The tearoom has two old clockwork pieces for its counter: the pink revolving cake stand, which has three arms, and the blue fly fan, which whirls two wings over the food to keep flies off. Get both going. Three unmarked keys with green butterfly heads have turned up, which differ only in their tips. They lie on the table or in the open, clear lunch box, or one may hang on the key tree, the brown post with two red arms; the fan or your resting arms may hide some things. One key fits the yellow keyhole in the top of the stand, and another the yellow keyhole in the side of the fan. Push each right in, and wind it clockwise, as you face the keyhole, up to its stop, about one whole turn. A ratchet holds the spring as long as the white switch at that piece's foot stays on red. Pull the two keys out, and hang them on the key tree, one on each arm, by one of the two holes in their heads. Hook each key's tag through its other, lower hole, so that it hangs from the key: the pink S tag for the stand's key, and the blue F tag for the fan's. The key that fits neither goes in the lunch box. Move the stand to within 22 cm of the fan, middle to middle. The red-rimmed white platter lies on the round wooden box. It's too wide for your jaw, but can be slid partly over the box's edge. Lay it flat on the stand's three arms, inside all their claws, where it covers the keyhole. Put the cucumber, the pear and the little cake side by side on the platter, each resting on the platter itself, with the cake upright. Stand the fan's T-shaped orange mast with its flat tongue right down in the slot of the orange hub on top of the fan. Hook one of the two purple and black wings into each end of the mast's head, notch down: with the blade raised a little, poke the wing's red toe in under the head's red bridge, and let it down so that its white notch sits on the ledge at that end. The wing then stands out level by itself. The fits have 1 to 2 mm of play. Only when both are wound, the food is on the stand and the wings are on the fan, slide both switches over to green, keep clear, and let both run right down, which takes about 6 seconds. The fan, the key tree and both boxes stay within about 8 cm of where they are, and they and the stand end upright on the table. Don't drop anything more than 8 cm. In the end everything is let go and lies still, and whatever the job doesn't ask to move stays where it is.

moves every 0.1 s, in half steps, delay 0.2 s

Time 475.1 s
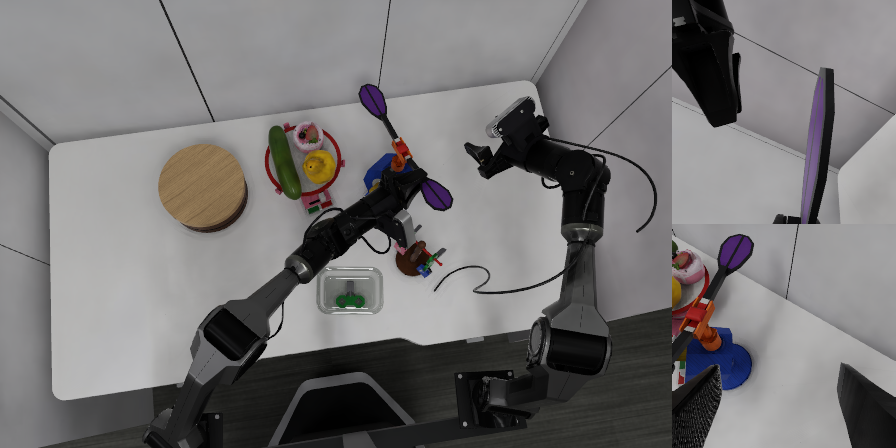C574 R562741357456567560575491565069 L541759343579508561515594468010

L497510500519502511491
L497508500517500509491
L497508502516500508491
L498508501515500506491
L498508501515500506491
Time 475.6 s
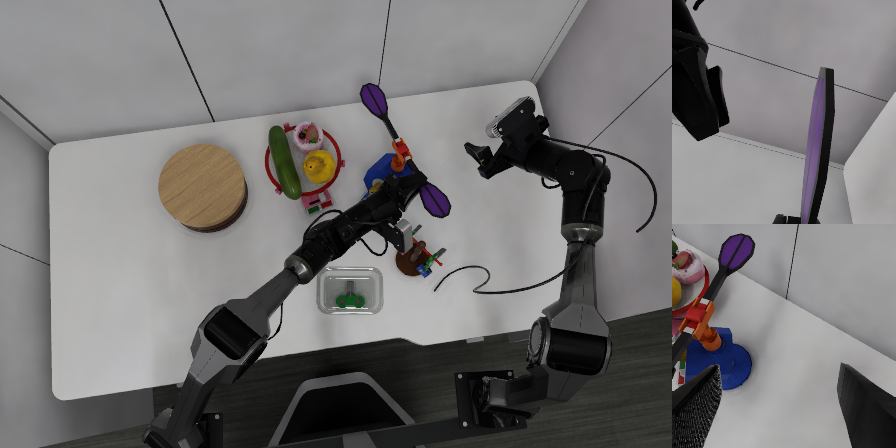C574 R562741357456567560575491565069 L541761342580507560507598480010

L498508501515500506491
L500508500515500506491
L500506500508500504491
hold
hold
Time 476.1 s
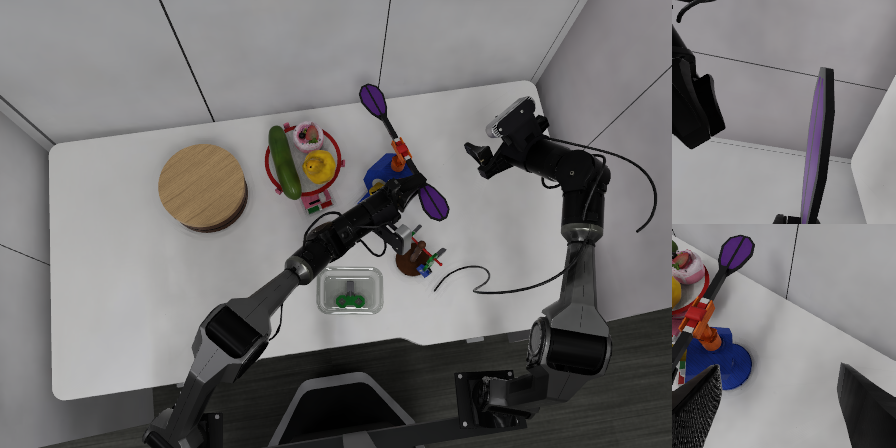C574 R562741357456567560575491565069 L541762342580505560502599490010

hold
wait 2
L500502500500500500539
L500500500500500500539
L500500500500500500529
L500494500502500499509
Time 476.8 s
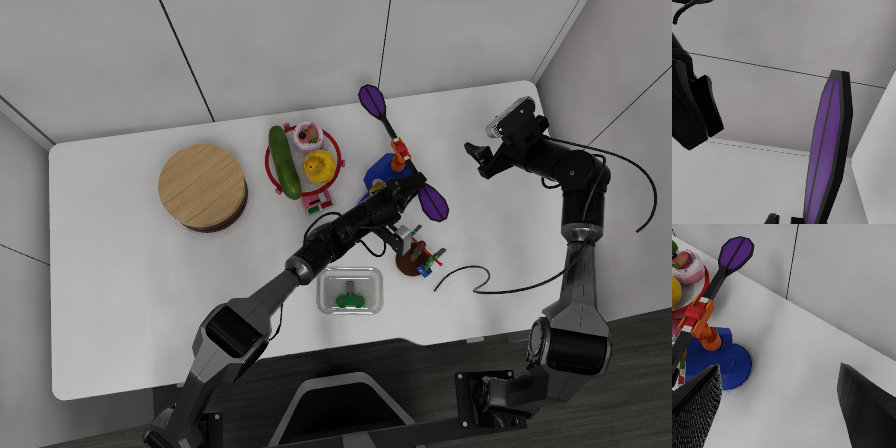C574 R562741357456567560575491565069 L541763342580505560502599489038

L500490500
L500490500
L500490500
L488490491
L475490481
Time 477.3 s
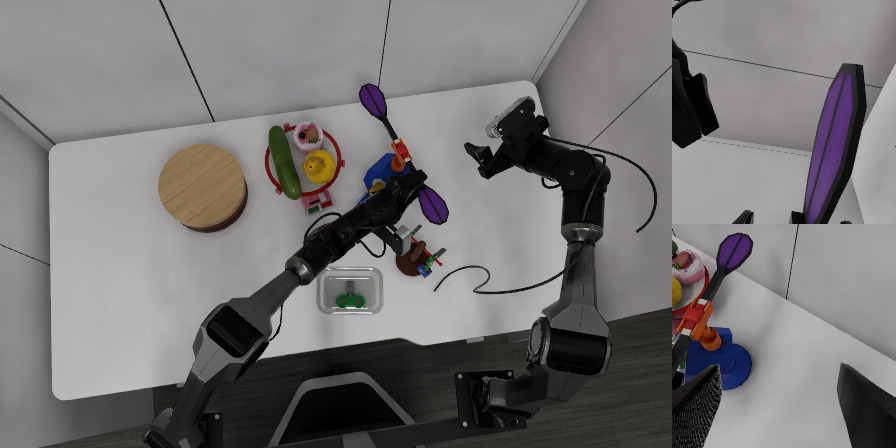C574 R562741357456567560575491565069 L541764342579506561502599489047

L461486472
L452472471506500498500
L459464476508500497500
L465464481506500495500
L480468490506500495500
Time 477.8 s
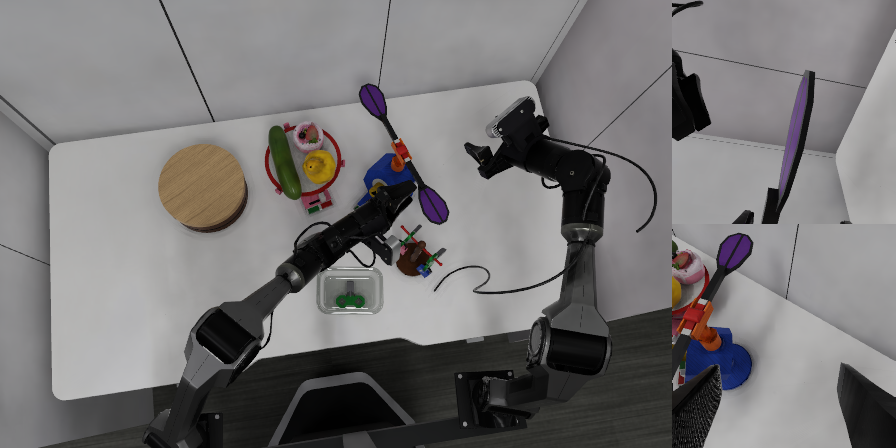C574 R562741357456567560575491565069 L534766337579508560500599487047

L489472496506500495500
L496474498508500497500
L497474500506500498500
L497472500505500496500
L497472500505502496500
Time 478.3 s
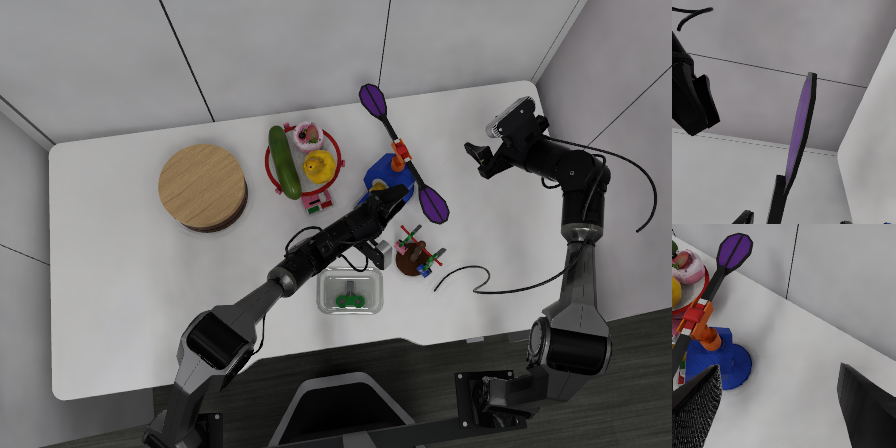C574 R562741357456567560575491565069 L532765336579508560500599487047

L497474500505502496500
L498474501
L499476498505502496500
L500476497505502496500
L500474497506502498500
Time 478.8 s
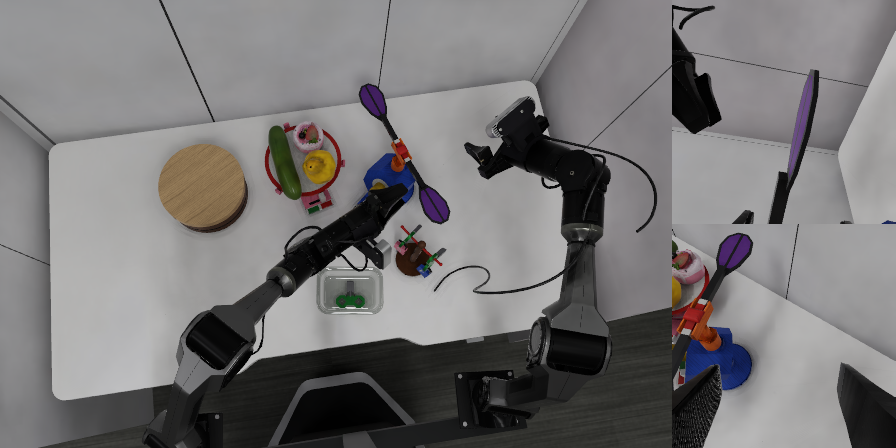C574 R562741357456567560575491565069 L531765336579507561501599487047

L500476497506502498500
L500476497
L500476497
L500476497
L500476497
L500480500
L500484500
L500490500
L500492503
L501494502
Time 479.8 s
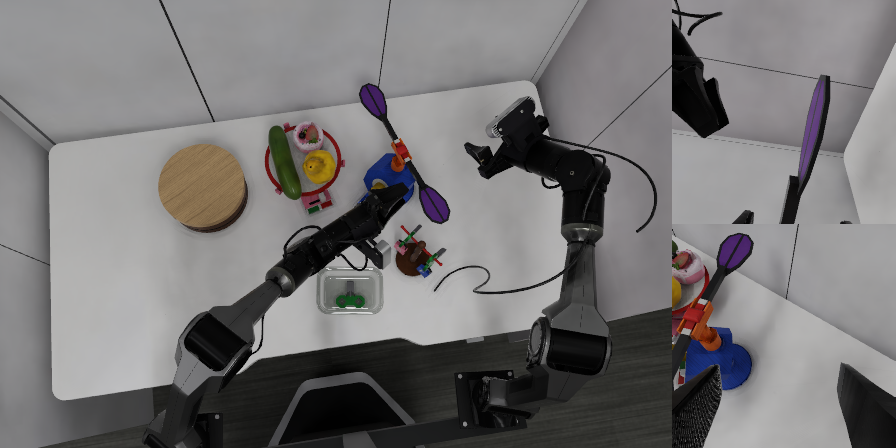C574 R562741357456567560575491565069 L531763336580506560501599489047

L500494503
L500494503
L500494503
L501494502
L501494502
L501494502
L501494502
L501494502
L500494500
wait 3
L497502500484498489460
L493506498471498479460
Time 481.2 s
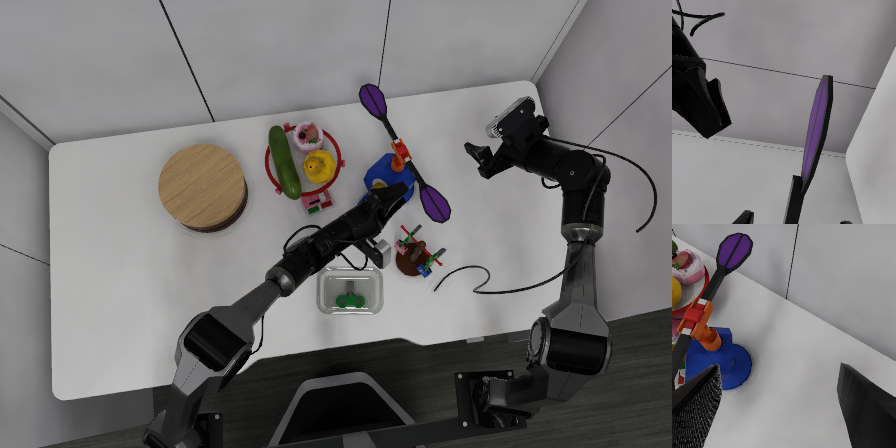C574 R562741357456567560575491565069 L531762336580505560501599490047

L483518501447494467467
L474530505428490462487
L460546510414482460500
L453556514408478462500
L449570509404474467500
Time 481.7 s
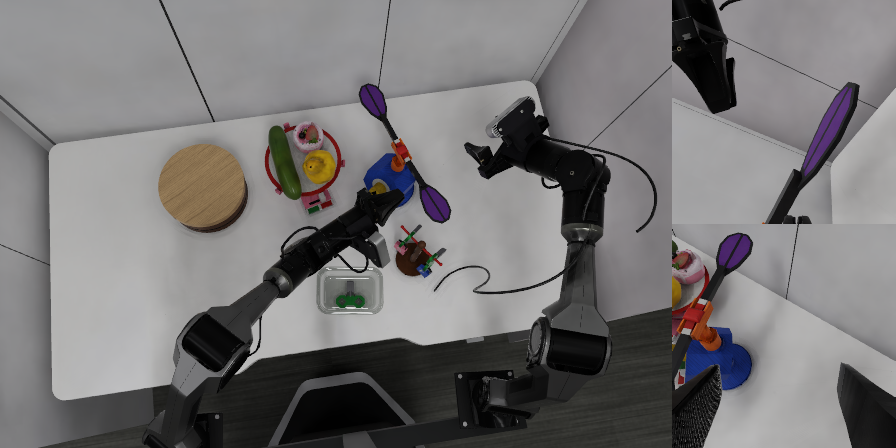C574 R562741357456567560575491565069 L529764336578509561522589459000

L447580503404470470500
L451592489404468473500
L459602479405468475500
L472614471406468473500
L486620465408468472500
